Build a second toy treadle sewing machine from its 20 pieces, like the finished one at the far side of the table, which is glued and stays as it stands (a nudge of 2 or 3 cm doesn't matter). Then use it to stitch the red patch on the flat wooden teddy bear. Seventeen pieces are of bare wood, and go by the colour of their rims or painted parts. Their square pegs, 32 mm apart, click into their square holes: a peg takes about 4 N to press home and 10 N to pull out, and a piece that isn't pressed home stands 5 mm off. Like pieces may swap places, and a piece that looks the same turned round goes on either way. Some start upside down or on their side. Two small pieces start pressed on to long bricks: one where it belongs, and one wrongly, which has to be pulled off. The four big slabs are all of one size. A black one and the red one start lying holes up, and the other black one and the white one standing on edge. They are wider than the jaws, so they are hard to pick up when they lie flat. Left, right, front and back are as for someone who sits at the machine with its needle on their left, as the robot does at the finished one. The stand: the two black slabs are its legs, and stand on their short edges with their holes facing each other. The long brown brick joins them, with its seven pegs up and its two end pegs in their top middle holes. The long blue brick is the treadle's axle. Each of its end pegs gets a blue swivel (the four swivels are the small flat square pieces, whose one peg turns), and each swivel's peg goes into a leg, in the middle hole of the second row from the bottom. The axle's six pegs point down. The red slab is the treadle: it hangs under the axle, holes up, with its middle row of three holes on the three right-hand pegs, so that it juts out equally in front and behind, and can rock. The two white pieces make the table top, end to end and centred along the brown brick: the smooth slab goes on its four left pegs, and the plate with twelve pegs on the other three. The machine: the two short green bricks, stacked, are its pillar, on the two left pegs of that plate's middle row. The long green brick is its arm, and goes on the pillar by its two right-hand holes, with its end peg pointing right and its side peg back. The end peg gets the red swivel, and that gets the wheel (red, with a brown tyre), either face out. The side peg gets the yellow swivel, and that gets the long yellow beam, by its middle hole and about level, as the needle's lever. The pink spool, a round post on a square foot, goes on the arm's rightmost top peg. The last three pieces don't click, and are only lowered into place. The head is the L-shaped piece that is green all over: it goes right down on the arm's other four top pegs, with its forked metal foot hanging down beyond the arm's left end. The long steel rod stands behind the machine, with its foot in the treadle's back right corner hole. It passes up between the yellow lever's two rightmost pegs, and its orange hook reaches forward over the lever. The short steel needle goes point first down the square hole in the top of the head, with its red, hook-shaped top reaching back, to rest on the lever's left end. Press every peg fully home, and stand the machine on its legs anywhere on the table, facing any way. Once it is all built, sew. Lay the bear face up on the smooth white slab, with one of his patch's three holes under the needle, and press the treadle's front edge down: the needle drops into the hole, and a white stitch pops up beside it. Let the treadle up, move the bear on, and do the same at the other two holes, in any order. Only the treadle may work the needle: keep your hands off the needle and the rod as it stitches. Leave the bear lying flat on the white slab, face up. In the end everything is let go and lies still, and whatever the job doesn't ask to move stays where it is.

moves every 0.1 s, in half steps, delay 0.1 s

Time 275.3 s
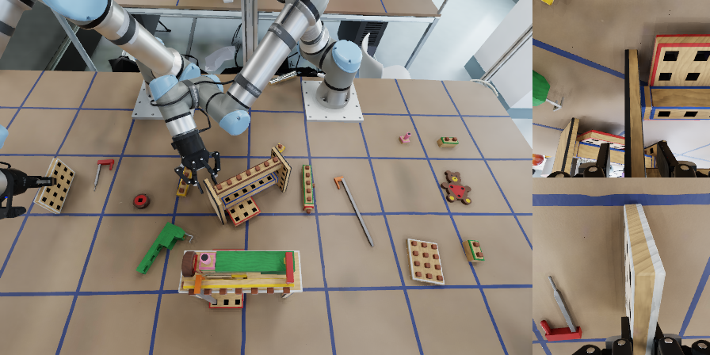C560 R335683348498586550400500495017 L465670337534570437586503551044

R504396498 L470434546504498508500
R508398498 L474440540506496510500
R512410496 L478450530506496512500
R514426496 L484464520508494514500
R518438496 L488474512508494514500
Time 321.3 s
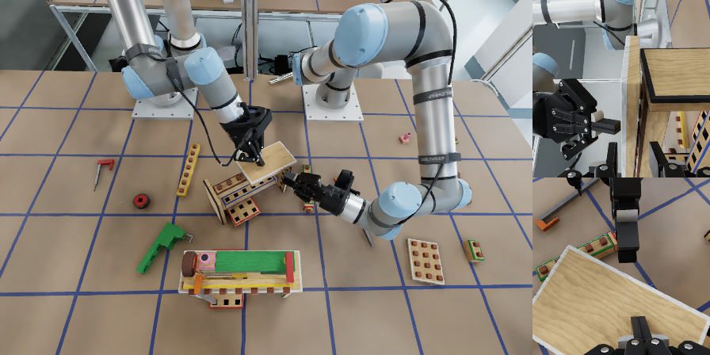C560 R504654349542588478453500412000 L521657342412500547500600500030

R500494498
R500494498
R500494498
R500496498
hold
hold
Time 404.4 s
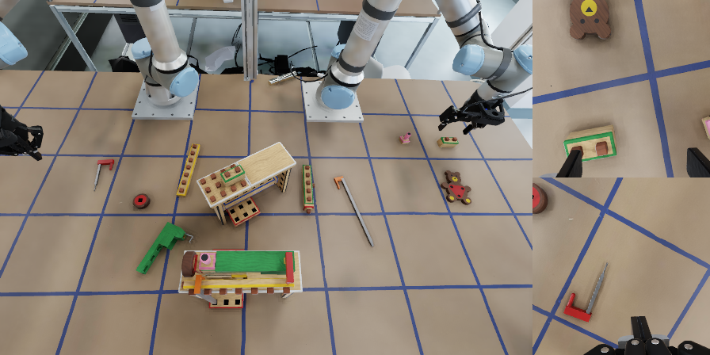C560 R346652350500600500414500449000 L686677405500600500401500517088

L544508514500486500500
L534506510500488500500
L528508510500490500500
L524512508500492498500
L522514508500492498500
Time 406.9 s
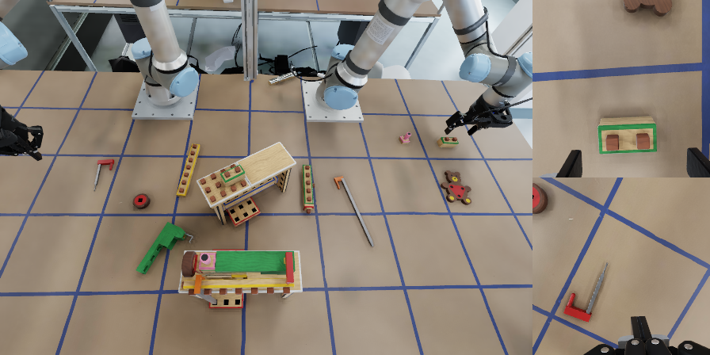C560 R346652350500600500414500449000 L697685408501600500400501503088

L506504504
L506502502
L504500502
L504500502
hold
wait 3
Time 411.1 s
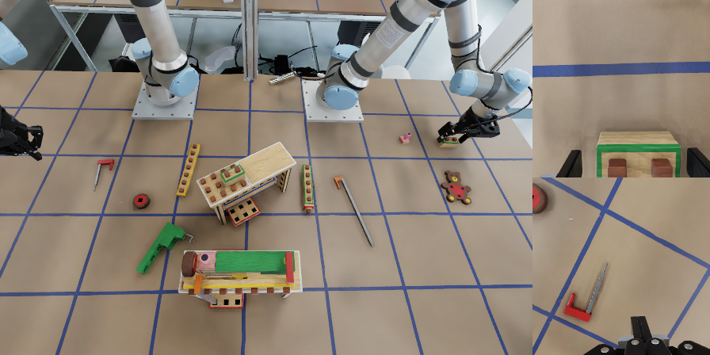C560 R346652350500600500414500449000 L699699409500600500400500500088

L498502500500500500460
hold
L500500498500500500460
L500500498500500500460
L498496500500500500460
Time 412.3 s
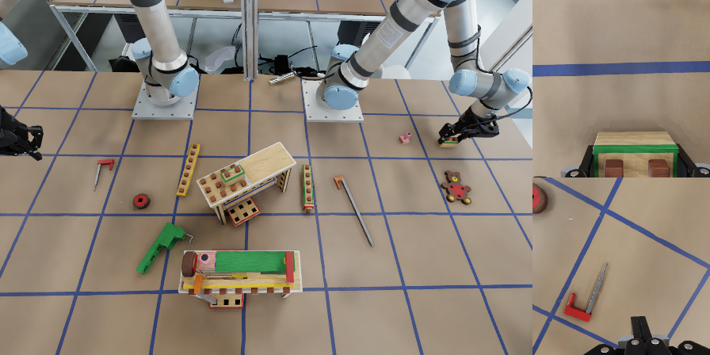C560 R346652350500600500414500449000 L698699409500600500400500500064

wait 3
L500478498
L498454498
L482418494
L466388488
L446366482
L430352478
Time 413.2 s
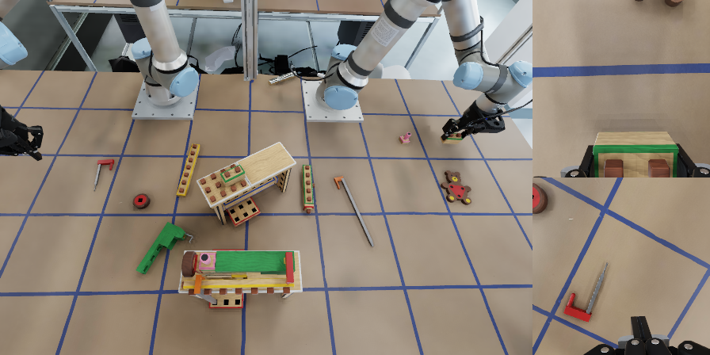C560 R346652350500600500414500449000 L696688408500600500400500500064

L420344474
L412340472
L432378478
L430378478500496500490
L428376478500492500490
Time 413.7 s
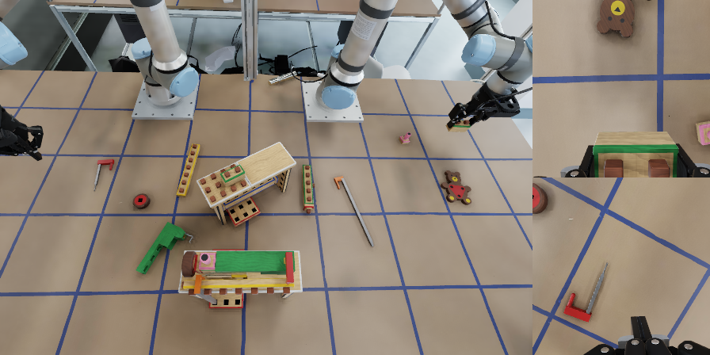C560 R346652350500600500414500449000 L685666404500600500400500500064

L418364474500490500490
L410352473500488500490
L396356469500488500490
L384362465500486500490
L406400471500490500490
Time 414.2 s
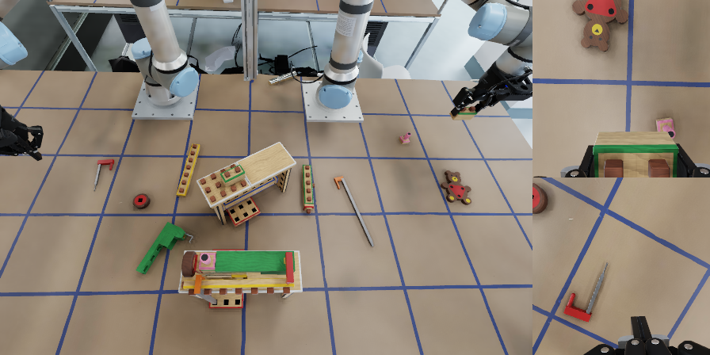C560 R346652350500600500414500449000 L672645400500600500400500494064

L422430476500492500490
L440456482
L448472484
L452480484500496500490
L454484484
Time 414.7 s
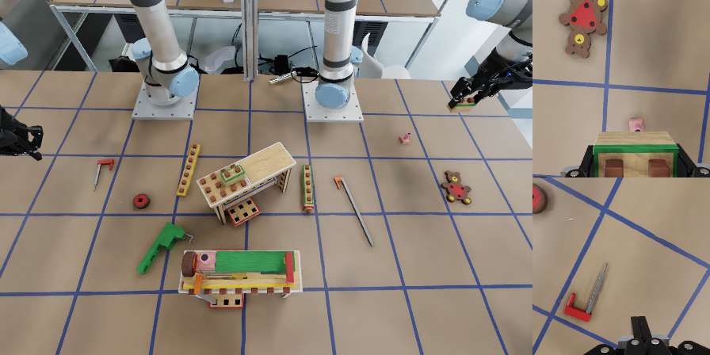C560 R346652350500600500414500449000 L661637397500600500400500491064

L454486486
L454488486500496500490
L458488488
L458492488
L458496486500496500490
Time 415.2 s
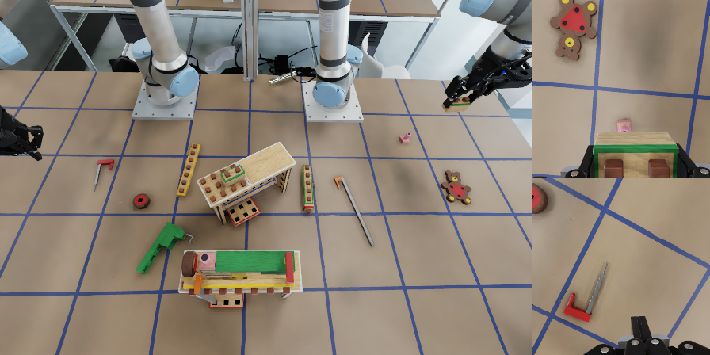C560 R346652350500600500414500449000 L654634395500600500401500489064

L456498486
L454500486500496500490
L452500486
L452500486500496502490
L452500486
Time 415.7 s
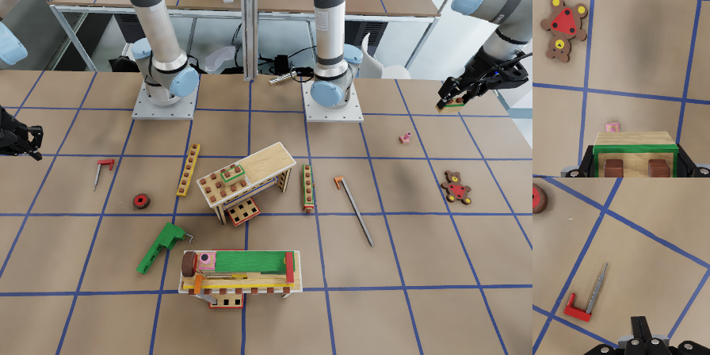C560 R346652350500600500414500449000 L647634392501600499401500487064

L456502486502496502490
L456502486
L456502486502496500490
L456502486
L454502486
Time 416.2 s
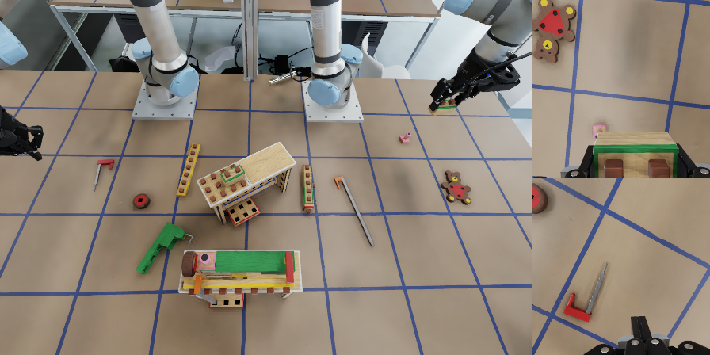C560 R346652350500600500414500449000 L641634390500600500401500485064

L454502486500496500490
L452502486
L452502486
L456502486500496500490
L456502486
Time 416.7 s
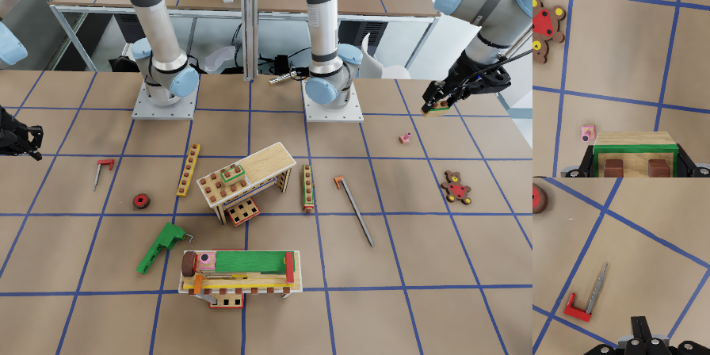C560 R346652350500600500414500449000 L634634388500600500401500484064

L456502486
L454502486500496500490
L454502486
L452502486
L452502486500496500490
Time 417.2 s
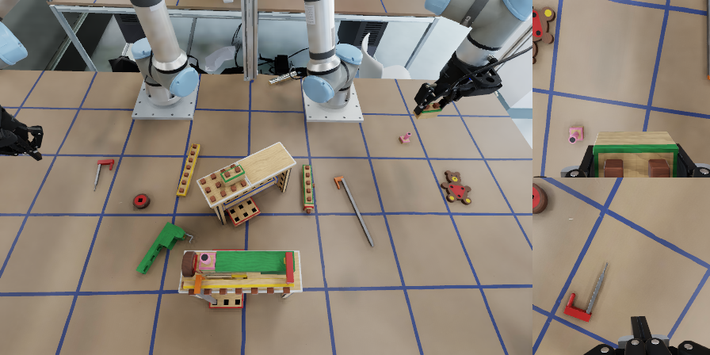C560 R346652350500600500414500449000 L627634386500600500402500482064

L452502486
L456502486
L456502486500496502490
L456502486
L456502486500496502490
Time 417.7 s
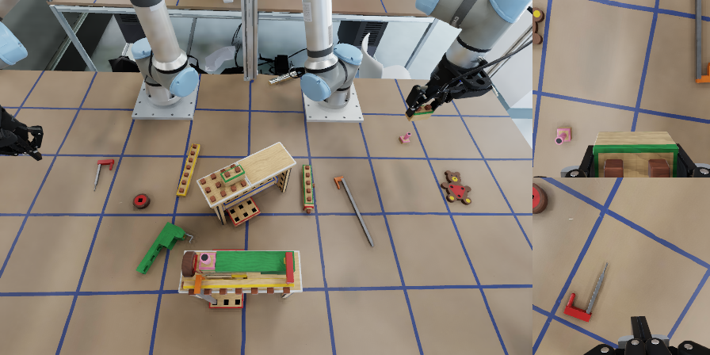C560 R346652350500600500414500449000 L621634384500600500402500480064

L454502486
L454502486500496500490
L452502486
L452502484502496500490
L456502486
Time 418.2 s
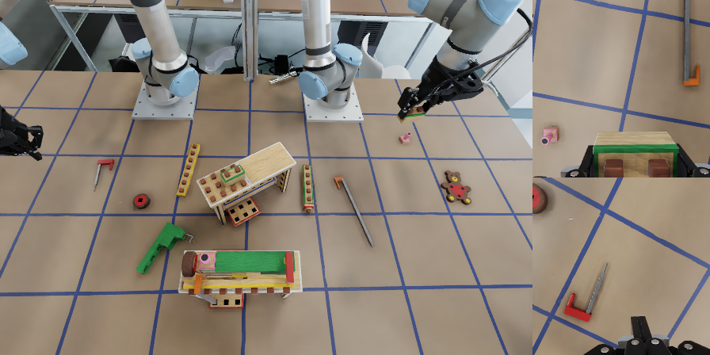C560 R346652350500600500414500449000 L613634382500600499402500478064

L458502486
L458502486500496500490
L456502486
L456500484
L454500484500496500490
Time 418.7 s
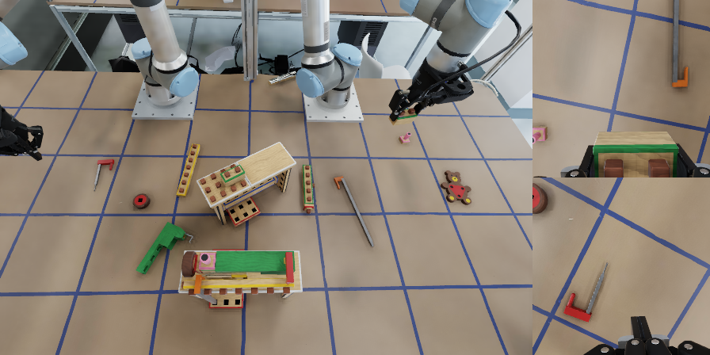C560 R346652350500600500414500449000 L607634379500600500403500477064

L454502484
L454502484
L458502484500496500490
L458500484
L458500484
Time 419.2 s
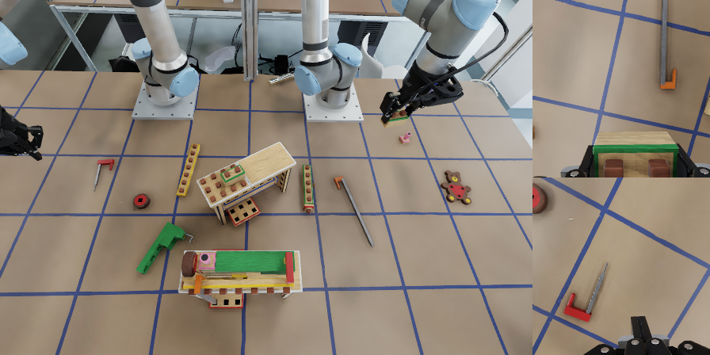C560 R346652350500600500414500449000 L600634378500600500403500475064

L456500484500496500490
L454500484
L454502484
L454502484500496500490
L454502482
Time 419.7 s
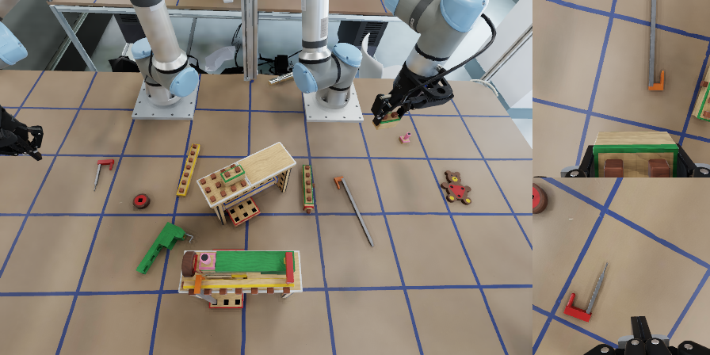C560 R346652350500600500414500449000 L594634375500600500404500474064

L458500484
L458500484500496500490
L458500484
L458500484
L456502484500496500490
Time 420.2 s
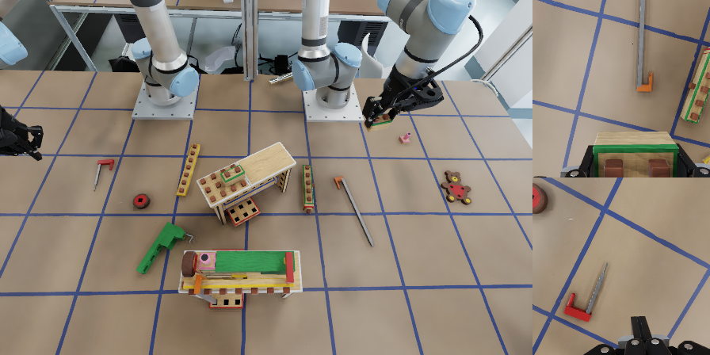C560 R346652350500600500414500449000 L586634373500600500404500472064

L454502484
L454502484500496500490
L454502482
L458500484502496500490
L458500484
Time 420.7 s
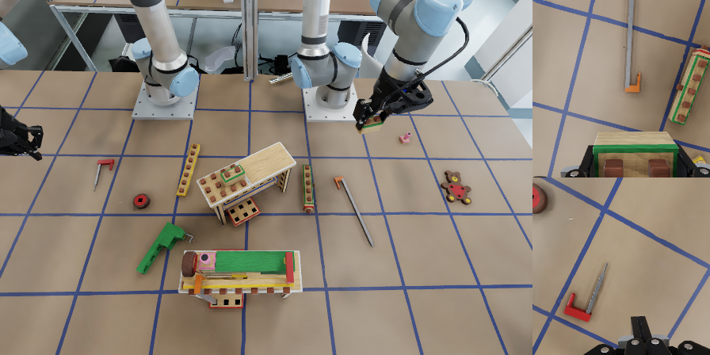C560 R346652350500600500414500449000 L579634371500600499405499470064

L458500484500496500490
L456502484
L456502484500496500490
L454502482
L454502482
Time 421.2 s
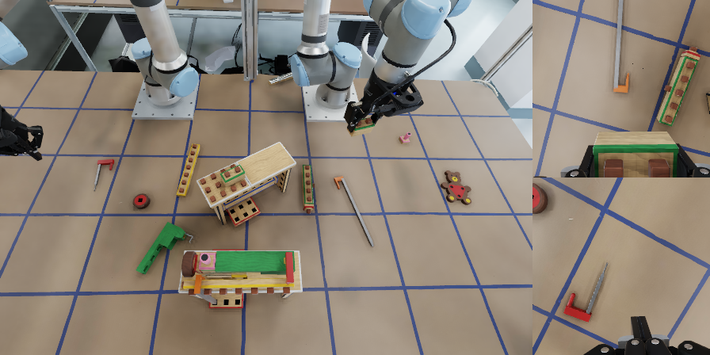C560 R346652350500600500414500449000 L573634369500600500405499468064

L454500482500496500490
L458500484
L458500484
L458502484500496500490
L456502484
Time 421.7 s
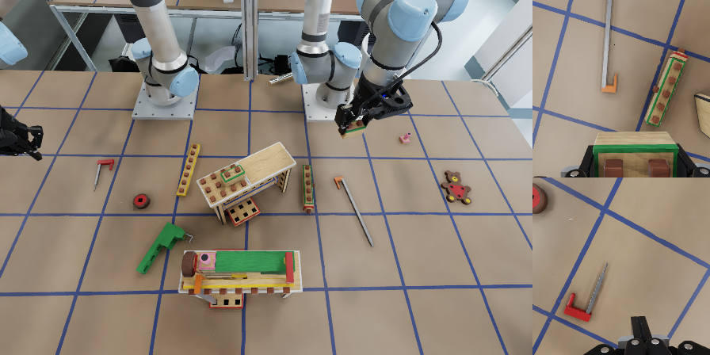C560 R346652350500600500414500449000 L566634366499600500406499467064

L454502484
L454502484500496500490
L454502484
L454500484500496500490
L458500484
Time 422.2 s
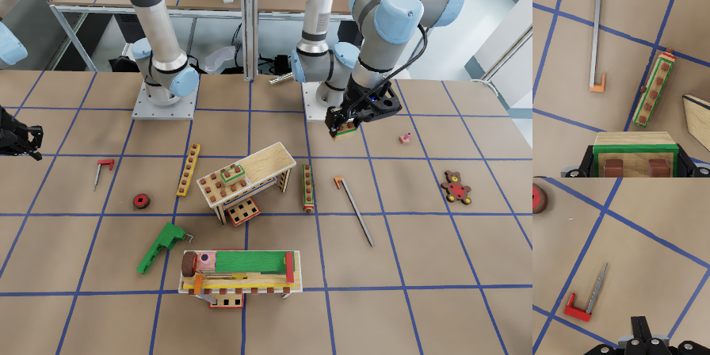C560 R346652350500600500414500449000 L560634364499600500406499465064

L458500484502496498490
L456502484
L456502484500496498490
L454502484
L454502484500496500490
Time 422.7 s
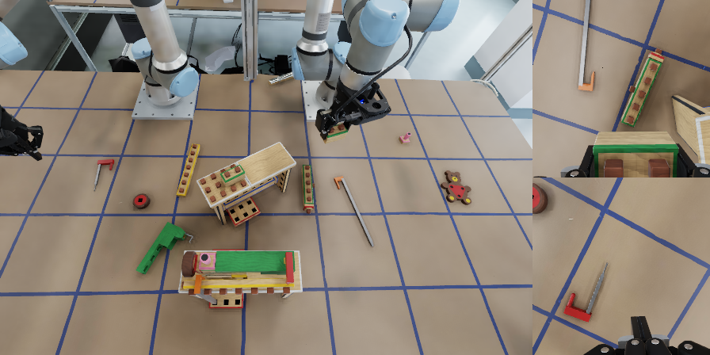C560 R346652350500600500414500449000 L552633362500600500407500463064

L454502482
L454502482
L458502484500496500490
L456502484
L456502484
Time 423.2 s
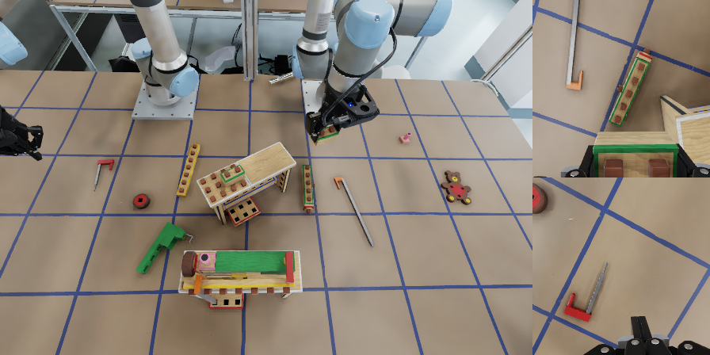C560 R346652350500600500414500449000 L546634360500600500408500462064

L454502484500496500490
L454502482
L454502482
L452502482500496500490
L452502482
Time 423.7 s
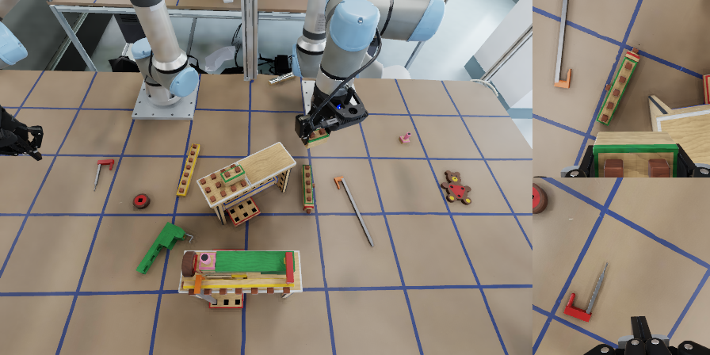C560 R346652350500600500414500449000 L540634358500600500408500460064

L456502484
L458502484500496500490
L458502484
L456502484
L454502484500496500490
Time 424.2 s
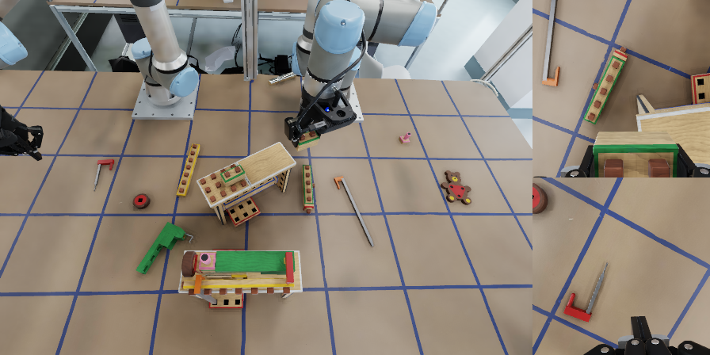C560 R346652350500600500414500449000 L532633356500600500409500459064

L452502482
L452502482
L452502482500496500490
L458502484
L458502484
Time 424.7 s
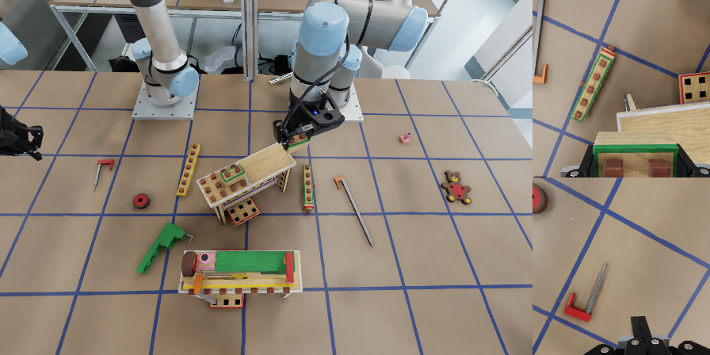C560 R346652350500600500414500449000 L526633353500600500410499457064

L458502484502496500490
L456502484
L454502484
L452502484500496500490
L452502484
